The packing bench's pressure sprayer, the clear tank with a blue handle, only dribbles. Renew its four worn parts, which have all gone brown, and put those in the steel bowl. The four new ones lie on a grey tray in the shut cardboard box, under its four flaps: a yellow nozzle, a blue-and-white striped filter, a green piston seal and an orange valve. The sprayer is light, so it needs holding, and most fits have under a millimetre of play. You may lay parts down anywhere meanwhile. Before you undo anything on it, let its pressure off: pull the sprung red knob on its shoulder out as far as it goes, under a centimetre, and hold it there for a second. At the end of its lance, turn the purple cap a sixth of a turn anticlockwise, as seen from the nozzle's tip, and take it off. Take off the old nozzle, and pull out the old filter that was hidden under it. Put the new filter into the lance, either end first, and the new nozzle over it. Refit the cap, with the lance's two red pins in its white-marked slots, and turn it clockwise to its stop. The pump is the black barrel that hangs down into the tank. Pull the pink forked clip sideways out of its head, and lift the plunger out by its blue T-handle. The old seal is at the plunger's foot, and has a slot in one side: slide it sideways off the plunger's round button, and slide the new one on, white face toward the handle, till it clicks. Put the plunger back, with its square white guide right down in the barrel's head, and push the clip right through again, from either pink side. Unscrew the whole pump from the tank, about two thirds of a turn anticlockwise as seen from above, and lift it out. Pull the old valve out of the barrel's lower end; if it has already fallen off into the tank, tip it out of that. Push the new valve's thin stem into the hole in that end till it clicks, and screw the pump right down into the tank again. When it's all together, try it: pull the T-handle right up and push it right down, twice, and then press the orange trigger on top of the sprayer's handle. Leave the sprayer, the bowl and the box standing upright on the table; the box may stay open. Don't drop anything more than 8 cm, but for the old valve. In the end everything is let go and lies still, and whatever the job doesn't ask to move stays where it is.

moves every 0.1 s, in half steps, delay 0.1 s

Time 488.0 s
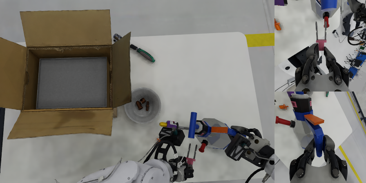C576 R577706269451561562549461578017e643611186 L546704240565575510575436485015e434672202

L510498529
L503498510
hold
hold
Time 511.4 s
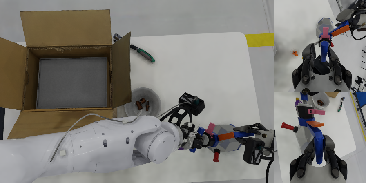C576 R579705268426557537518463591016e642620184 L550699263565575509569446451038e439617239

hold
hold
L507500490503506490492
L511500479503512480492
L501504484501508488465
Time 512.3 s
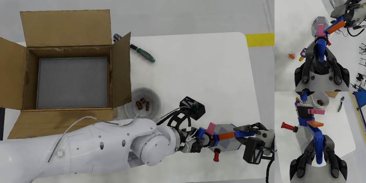C576 R579705268426557537517463591016e642620184 L551699260572569506561441447019e437621238

L498500502500500500483
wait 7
L500500502482482497490
L498500500464464494490
L500500498445444490490
L500500498431432489490
L500500496425426489490
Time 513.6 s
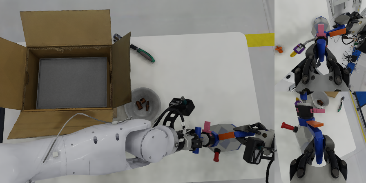C576 R579705268426557537517463591016e642620184 L551699260573568507568427497019e433629235

L498498496423426487490
L500498494423426487490
L500498496425428487490
L500498494441444490490
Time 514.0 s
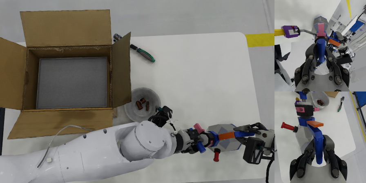C576 R579705268426557537517463591016e642620184 L551699259574566511543440568019e430643229

L500498496456458493490
L502498496478480497490
L502500496494496498490
L502500496
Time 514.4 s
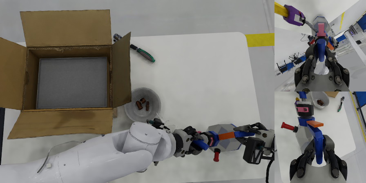C576 R579705268426557537517463591016e642620184 L551699259574566512528453584019e429650225

hold
hold
hold
L486488495
L472474494
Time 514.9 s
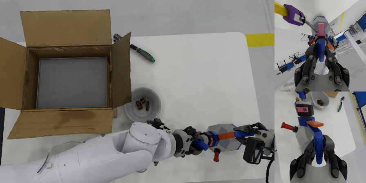C576 R578705268426557537517463591016e642620184 L550698259574566512528454584019e428649225

L466464494508508503490
L466462494516516503490
L456454495528526504490
L446448494536534504490
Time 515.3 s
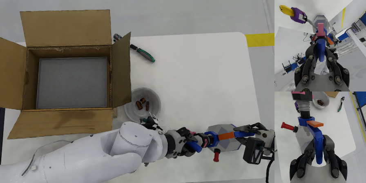C576 R578705268426557537517463591016e642620184 L542691258574566511537446575019e420644225

L444442492540538505490
L444444492540538507490
L454452493532532506490e456430499
L464462496526526504490e466436500
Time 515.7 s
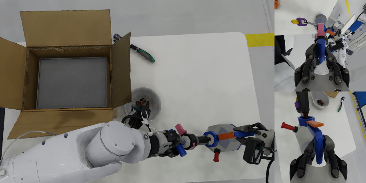C576 R578705268426557537517463591016e642620184 L531680257574566509555432547019e411634224

L480480497516514501490
L492494497
hold
hold
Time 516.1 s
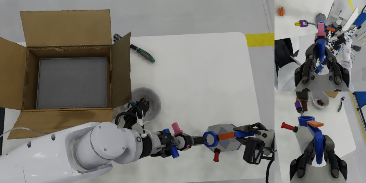C576 R578705268426557537517463591016e642620184 L528678256574566509559429539019e406627223

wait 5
L478482499
L456464495500498498490
R506490502501504510490 L428454497503496488490
R514482507505508520490 L412456494505494480490
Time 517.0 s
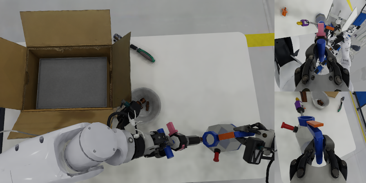C576 R579704268425554538520463591016e642622184 L521672255577563510555426539019e400625216

R523490512500514530490 L398464497505492480490
R527502518496518536490 L398466493505492482490
R527512520497518540490 L398470495505492484490
R525512520499518540490 L398470495503494488490
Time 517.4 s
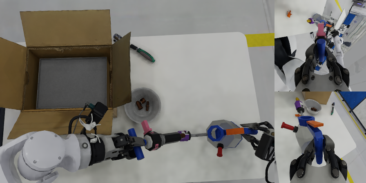C576 R584703271419536546537470588016e640629182 L500665255584552517543418538019e386621197

R525518518501518540490 L398472497503496492490
R523522514501518542490 L398470501503494492490
R521530511501520542490 L396470503502494494490
R519532511503520542490 L393472507502494496490
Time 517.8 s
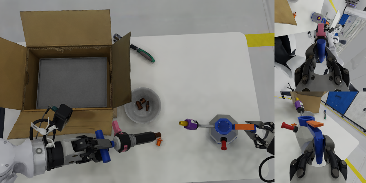C576 R590708274419509559557484581016e632646182 L477658254586546520537415538019e380616178

R516534507505518538490 L405472510502494496490
R514536507506516536490 L415476510502496496490
R506528504503510522490 L451486507
R500520506499504508490 L482496507
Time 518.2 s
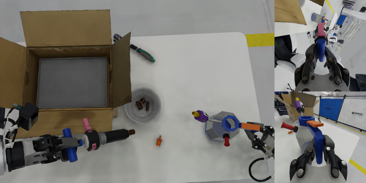C576 R593715275425493566566494575016e624657185 L464655255587545522535414537019e379614170

R500510504
R498512502498502500490
R496506500498502500529
R496504498500500500529
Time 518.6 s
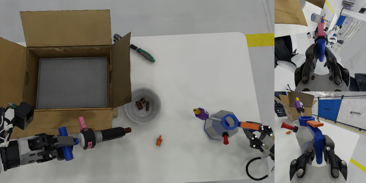C576 R593716276426493567567495574019e622660186 L464655255587545522535414537019e379613170

R498504496500498500524
R498504498500498500506
R496504498
R496502498
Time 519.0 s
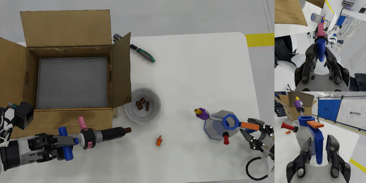C576 R593716276426492566567494574043e622660186 L464655255587544522535414537019e379613170

R496502498
R524500476
R549498453
R552476447505500486500
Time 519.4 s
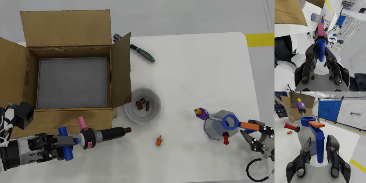C576 R597715271425491566566495575043e625657183 L464655255587544522534414537019e379613170

R535452454514500475500
R509412457525498464500e573396425
R491396455527498454500e576356437
R448404468523502461495
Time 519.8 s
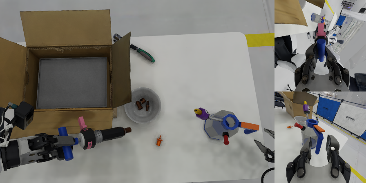C576 R601700265426499567563466569043e635641175 L464655255587544522534414537019e379613170

R407434478512504469495
R373460485507508480494
R358474494505510486500
R356476496507512490500
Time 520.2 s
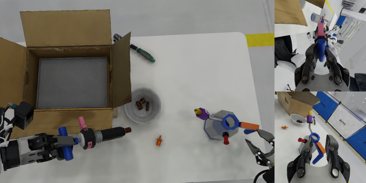C576 R580691264432507573560448561037e641625172 L464655255587544522534414537019e379613170

R358472500511512491500
R360468501515512491500
R362464503517512491500
R360460499519512489500
